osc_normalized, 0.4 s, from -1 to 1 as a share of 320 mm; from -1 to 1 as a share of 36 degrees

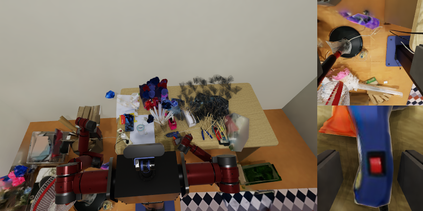R 372 -250 26, 32 11 -94, 32 -95 -1, 47. L 377 426 173, 0 -2 -100, -2 -100 2, 78. Camera -184 -43 1391, 57 -4 -82, -7 -100 -1

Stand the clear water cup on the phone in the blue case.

[-0.017, -0.005, 0.141, -0.001, 0.001, 0.001, -0.20, 0.000, 0.000, 0.000, 0.000, 0.000, 0.000, -0.99]
